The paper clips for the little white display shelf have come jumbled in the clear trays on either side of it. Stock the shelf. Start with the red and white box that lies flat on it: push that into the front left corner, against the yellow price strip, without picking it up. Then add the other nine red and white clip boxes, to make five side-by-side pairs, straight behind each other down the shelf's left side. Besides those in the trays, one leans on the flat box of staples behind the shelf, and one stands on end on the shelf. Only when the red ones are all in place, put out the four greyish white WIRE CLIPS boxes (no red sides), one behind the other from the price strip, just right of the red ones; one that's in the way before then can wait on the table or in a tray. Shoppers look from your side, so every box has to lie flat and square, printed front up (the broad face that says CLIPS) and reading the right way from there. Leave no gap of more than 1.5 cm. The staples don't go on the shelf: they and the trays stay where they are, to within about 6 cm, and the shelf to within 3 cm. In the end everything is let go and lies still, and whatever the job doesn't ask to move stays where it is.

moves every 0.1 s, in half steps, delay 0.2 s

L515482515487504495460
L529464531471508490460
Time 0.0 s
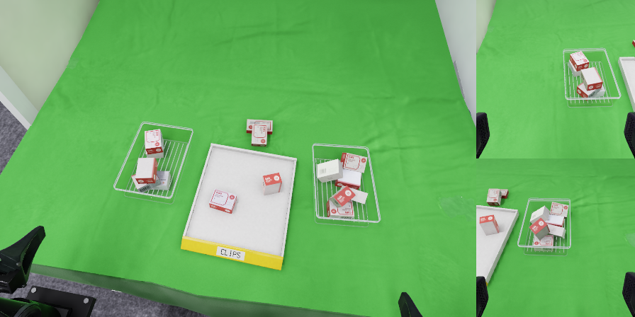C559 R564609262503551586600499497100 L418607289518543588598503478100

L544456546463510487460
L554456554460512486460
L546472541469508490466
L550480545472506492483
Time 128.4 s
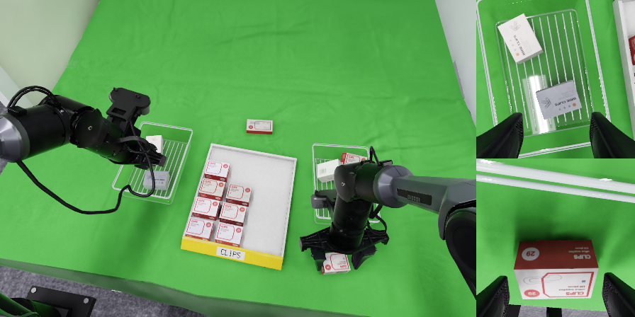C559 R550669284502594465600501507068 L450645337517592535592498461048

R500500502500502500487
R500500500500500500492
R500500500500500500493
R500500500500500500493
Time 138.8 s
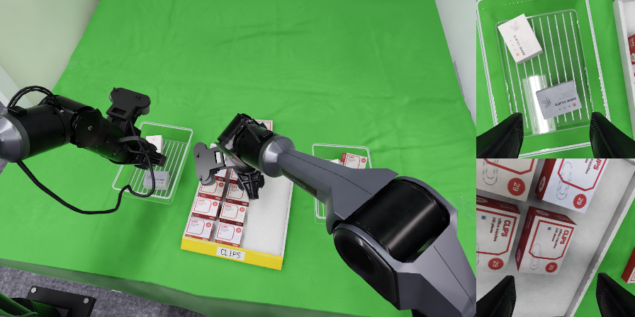C559 R509658338508595530487471595059 L450645337517592535592498461048

R574488511480510512500
R575488505481510516500
R576488502479510519500
R572488501482508520500
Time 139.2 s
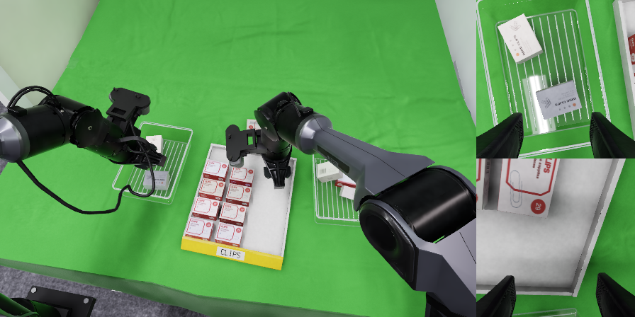C559 R525658341504598518498482598059 L450645337517592535592498461048

R573492495480506523500
R574490494483506526500
R564488495485506526500
R561488491488506529500
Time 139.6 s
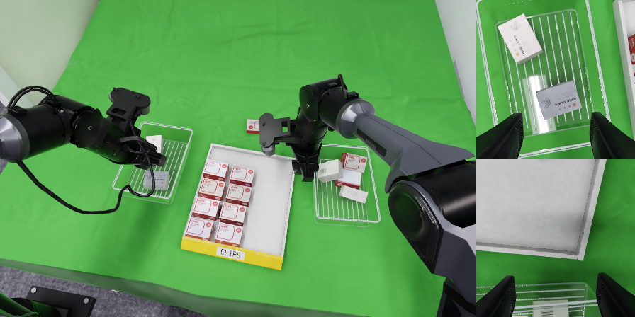C559 R538658342494600508506492600059 L450645337517592535592498461048

R553490489490504529500
R547488490494504528500
R530492489494502522500
R522492487496500519500
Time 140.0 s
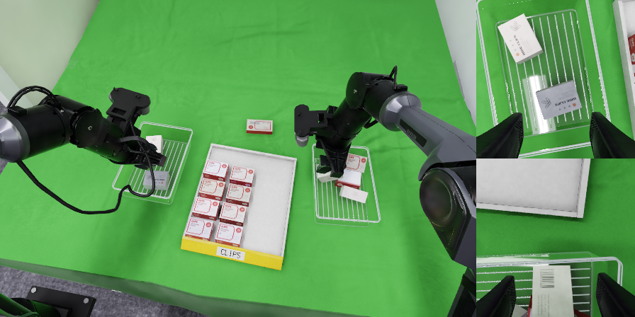C559 R548657341483598504511498599059 L450645337517592535592498461048

R518494488496500519500
R516494488495500517500
R516494488497500517500
R512496489497500515500
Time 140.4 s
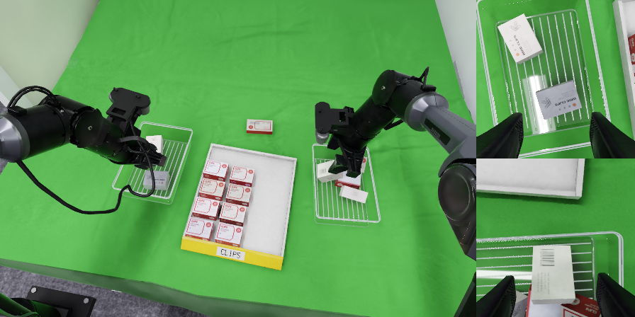C559 R554657341474597503513501599059 L450645337517592535592498461048

R508496490497500513500
R508494490497500513500
R508496490497500513500
R502496491498500511500
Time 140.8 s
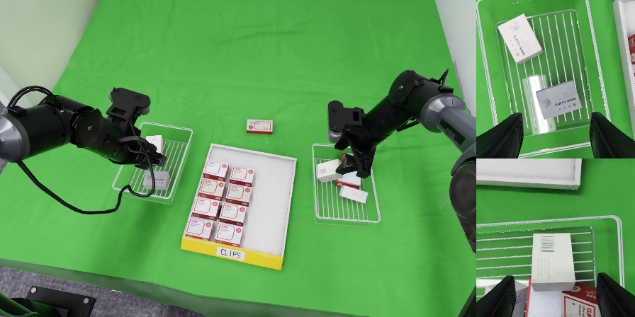C559 R558656340468595503514502599059 L450645337517592535592498461048

R496498493498500509500
R492500491497498507500
R492498493497498507500
R492498493497498507500
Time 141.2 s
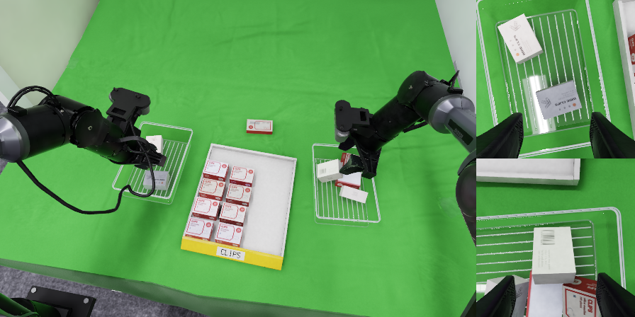C559 R559656340466594503515502599059 L450645337517592535592498461048

R492498493497498507500
R495500495
R497500497
hold
